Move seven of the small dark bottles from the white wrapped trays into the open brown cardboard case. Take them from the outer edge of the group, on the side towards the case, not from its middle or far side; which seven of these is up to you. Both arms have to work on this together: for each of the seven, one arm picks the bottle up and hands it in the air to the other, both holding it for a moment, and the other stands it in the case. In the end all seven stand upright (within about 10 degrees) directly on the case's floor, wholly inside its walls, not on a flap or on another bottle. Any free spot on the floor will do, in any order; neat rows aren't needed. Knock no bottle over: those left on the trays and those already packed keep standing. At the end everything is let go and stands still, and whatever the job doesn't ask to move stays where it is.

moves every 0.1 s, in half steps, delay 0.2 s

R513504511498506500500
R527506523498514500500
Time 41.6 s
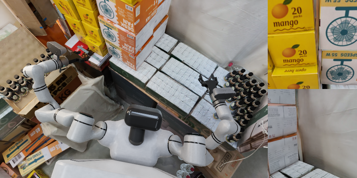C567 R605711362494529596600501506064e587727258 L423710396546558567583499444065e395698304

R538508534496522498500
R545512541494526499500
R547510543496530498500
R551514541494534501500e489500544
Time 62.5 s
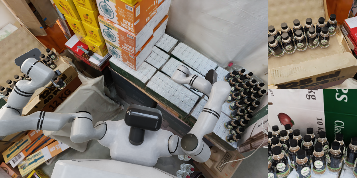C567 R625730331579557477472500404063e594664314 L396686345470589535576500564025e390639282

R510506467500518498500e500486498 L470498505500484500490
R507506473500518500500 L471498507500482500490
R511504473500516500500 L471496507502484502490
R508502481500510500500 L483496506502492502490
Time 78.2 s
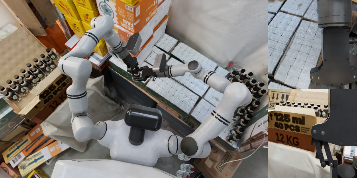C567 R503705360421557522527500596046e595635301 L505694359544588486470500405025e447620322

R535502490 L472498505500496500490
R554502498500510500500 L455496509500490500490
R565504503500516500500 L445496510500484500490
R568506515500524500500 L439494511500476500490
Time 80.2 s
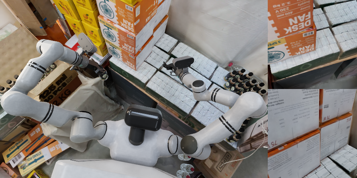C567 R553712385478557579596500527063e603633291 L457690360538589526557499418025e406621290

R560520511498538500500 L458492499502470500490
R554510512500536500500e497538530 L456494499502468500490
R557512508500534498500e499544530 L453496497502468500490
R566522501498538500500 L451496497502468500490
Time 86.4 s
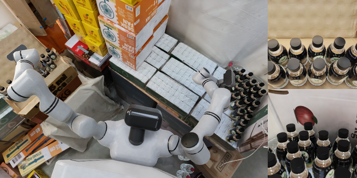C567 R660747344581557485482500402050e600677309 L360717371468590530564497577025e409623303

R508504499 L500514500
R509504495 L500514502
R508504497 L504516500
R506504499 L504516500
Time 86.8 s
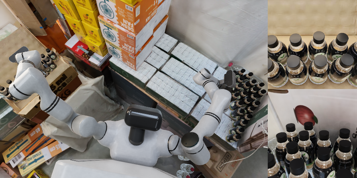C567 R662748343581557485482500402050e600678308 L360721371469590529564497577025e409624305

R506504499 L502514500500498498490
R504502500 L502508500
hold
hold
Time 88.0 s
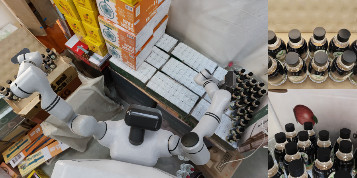C567 R663748343581557485482500402042e601679308 L361724371469591529564497577044e409624306

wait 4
R488482503 L506480497500502500500
R477466509500496500490 L511458495500504500500
R466452520502488500490 L526444495502510498500
R460450523500484500490 L536440494502516498500
R455454529500478498490 L542446495502520500500
R452460536502474498490 L546452497502522500500
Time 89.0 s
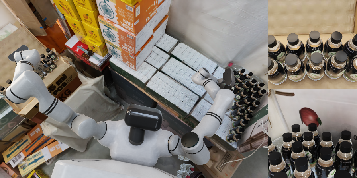C567 R657743346581558490488499401042e602674307 L364716369471591530568497574044e407622300

R450466538502470500490 L552460500502526500500
R450468540502468500490 L554466498502528500500
R448472542502466498490 L556472496502532500500
R449476544502466498490 L556474498502532500500
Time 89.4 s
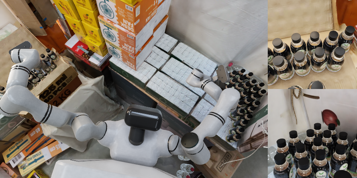C567 R646736353581558507509499400042e604668306 L374706368476591535579497561044e402624289

R448480542502464498490e509494491 L556480498502532500500
R447482544502462500490e511496489 L558484498500534500500
R448484542500462500490 L558486496500534500500
R447484544502462500490 L560486497502534498500
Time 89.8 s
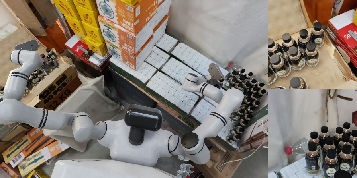C567 R635733361578558526531500405042e605666305 L384702368484590540590497543044e398628282

R444484542502462500490 L558488498502532498500
R444484540502462498490 L560488497500532500500
R444482538502462498490 L562488497500534500500
R442482537502462500490 L560488497502534498500
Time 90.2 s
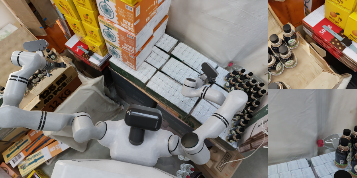C567 R623731369567558546557500418042e607663303 L396699368494590543598497519044e396631280

R441482535502462500490 L560488497502534498500
R439480533502462500490e517494476 L560488497500534500500
R439478529502462500490e519496474 L562488497500534500500
R439480527502462500490 L560488495500534500500
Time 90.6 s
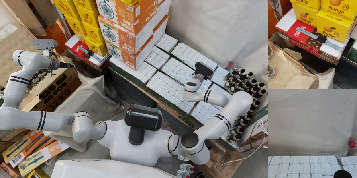C567 R609728378549558565580499440042e609660299 L409696367506590544600498491044e395632280

R438480523502462500490 L558490496500532500500
R436476521502462502490 L560490497500532500500
R436474517502462502490 L560488497502534500500
R435474515502464500490 L560488497502534498500
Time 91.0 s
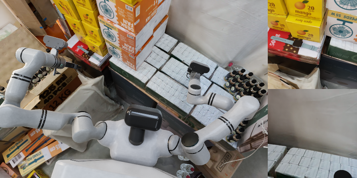C567 R597725383531558575593499462042e612658295 L420694366515590542595498469044e395631282

R435474509502464500490 L560488497500532498500
R432472508502462502490e511488475 L560486497500532500500
R434474501500462500490e511488473 L560488497502534500500
R437478497500466502490 L558488498500534500500
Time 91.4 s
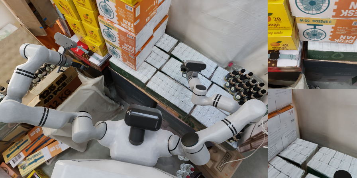C567 R580720386506558582600500493041e614653289 L434692366527589536583498444044e399627286

R435476493500464502490 L558488498500532500500
R435474491502462500490 L560490495500532500500
R436474487502464502490 L556492496500532500500
R434474483502464502490 L556492496498532500500
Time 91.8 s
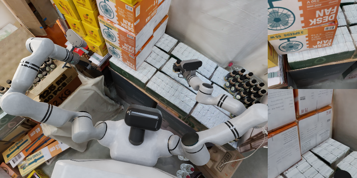C567 R566717384483558579598499522041e615649285 L446689365535589529566499425044e405622290

R435472479502464502490 L556494494498532500500
R433468479502464502490 L558494494498532500500
R433466477506468503490 L558494494498532500500
R451460493509482505490 L534500496498518500500
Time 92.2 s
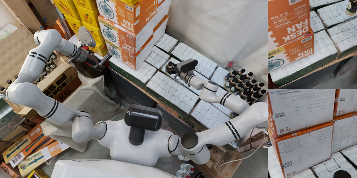C567 R553715379462560571588499547041e612640283 L458687365541589521545500411044e412618296

R480486498504492502490 L510504497
R500496502
R498496502
hold
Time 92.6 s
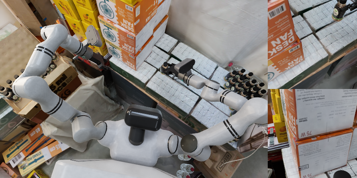C567 R546711377454557568582499557041e607633284 L464686364543589515535499406044e417616300

hold
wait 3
R483492490500490500490 L514498498500510500500
R468488481498480500490 L530496497500518500500
R452484471498468498490 L546498495500524500500
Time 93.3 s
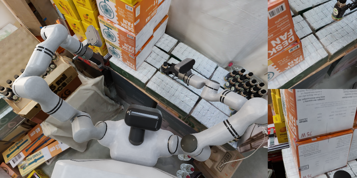C567 R545711377453556568582499558041e607633284 L464686364544589515534499406044e417616301

R448482468501460494490 L552498494500528500500
R439486459503456494490 L556498494500530500500
R437486461502460500490 L558500494500532500500
R438484467502466502490 L560504493498532500500
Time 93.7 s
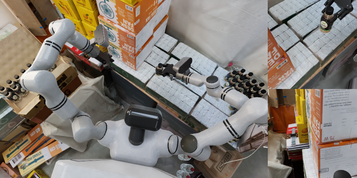C567 R537708372441556559571501570041e606633285 L472685363546589508518500402044e422616305

R436484467502468502490 L560508493498530500500
R434484469500468500490 L559512491498528500500
R435484473500470498490 L559514491500528500500
R435486477500474496490e479506532 L555518490500524500500
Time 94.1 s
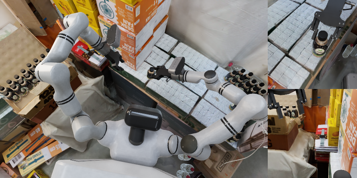C567 R523705364427555540548500588041e604633289 L486685362547588497492500400044e432617315

R442490482500480496490e479506530 L547520491498518500500
R459494491502484498490 L534516494498514500500
R465494494500490500490 L528516495500510500500
R470492499500494500490 L524516495500506500500
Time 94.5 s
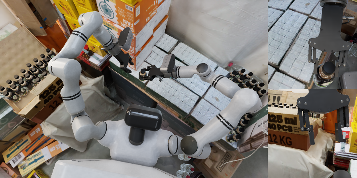C567 R511702360422557527533500595041e600634295 L497688360546588489477500403044e439619320

R474492499500494500490 L522514496500506500500
R480496500 L518512496
R484498500 L514508498
R488498501 L512508499500502500500
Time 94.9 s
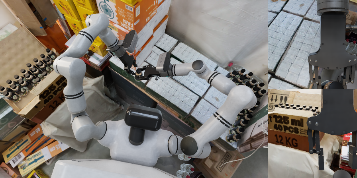C567 R506701359421557523528500596041e597634299 L501691359545588487472500404044e443621322

R492498503500498500490 L512508499
R492498501 L512510499502502500500
R492498503 L512510499
R496498500 L508504499
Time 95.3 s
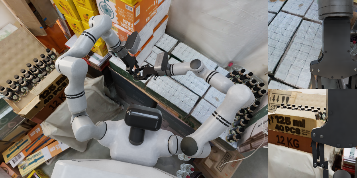C567 R504700359421557522527500596041e596634300 L503693359545588486471500404044e444621323

hold
hold
hold
L502500500500502500460
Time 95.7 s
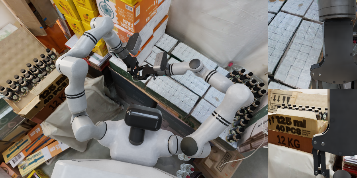C567 R503700359421557521526500596041e595634300 L504694359545588486471500404044e444621323

L500500500500502500460
L498500500500500500470
L498500502500500500476
L498500502500500500476
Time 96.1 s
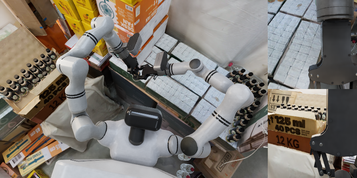C567 R503700359421557522527500596041e595634300 L505694358544588486470500405025e445621323

L498500502500500500476
hold
hold
hold
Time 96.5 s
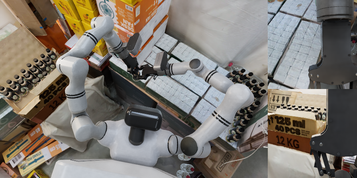C567 R503700359421557522527500596041e595634300 L505694358544588486470500405025e445621323

hold
R500502500500500500523
R502502500500500500523
R522500496500502500520 L487500506500498500490
R540500496500504500506 L475498507500496500490
R559502503500512500500 L459496509500490500490
R568502511500520500500 L451496508500486498490
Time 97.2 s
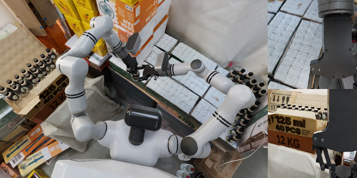C567 R505700359421557522527500596062e597633298 L503694359544589486470500404025e443621323

R573500522500528500500 L445494512500478498490
R574500528500532500500 L443492512500474500490
R570502534502536498500 L445490510502472500490
R568502537502540498500 L449488508502470498490
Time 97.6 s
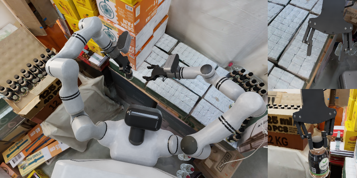C567 R518700361425557533541501591063e602632290 L492694361546589491482499402025e436619319

R565500539502540500500 L451488508502468498490
R561498541502540500500 L453488507502468498490
R559500542500540500500 L455488507502470498490
R557502542502538498500 L455488507502468500490
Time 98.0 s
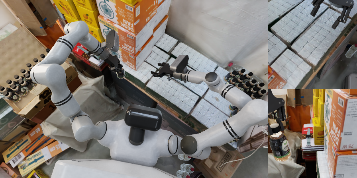C567 R531701368438557553565501576063e604629283 L481693363546589502505499400025e427617311

R555504540506534503500 L458488505502468500490
R535504522502520504500 L478490502504484498490
R513502507502506500500 L496494500
L504498500
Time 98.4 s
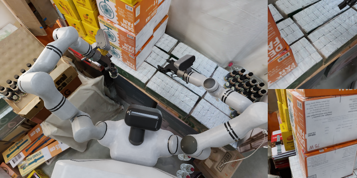C567 R542701376451555568582501558063e605629280 L472692364545589512527499404025e420616304

hold
hold
hold
hold
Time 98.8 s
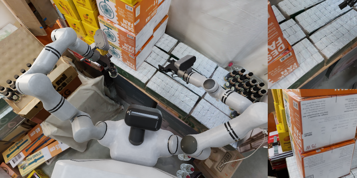C567 R543701376452554569583501556063e605629280 L472691364545588513528500404025e418616302

R513500509504510504500 L490496501500492500490
R524500515509518505500 L478496500500482500490
R536508520506526503500 L470494503500478500490
R541508524502532502500 L470492503500478500490
R541506524500534502500 L466492504502474500490
R541504526498536500500e489502525 L462492502502472500490
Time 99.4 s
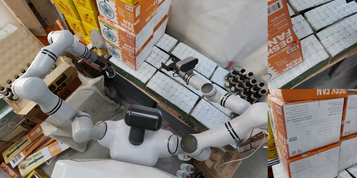C567 R549702380462550578590500543063e606631281 L467691364543589518540499408025e415616299

R547510521496538500500 L462490504502472500490
R548514517496538502500 L462492506502472500490
R550514513496536498500 L462492504502472500490
R549514511496536498500 L462492504502472500490
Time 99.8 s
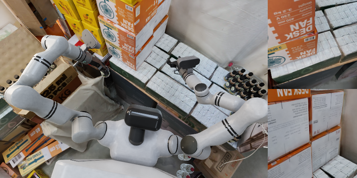C567 R559702385485550585598500517063e604630286 L459690364538589527559499419025e410619293

R551512508496536500500e500530536 L464494502502472500490
R553514506496536500500e508540535 L464494502502472500490
R566530497492540503500 L464492502502472500490
R562526495492538503500 L462494502502472502490
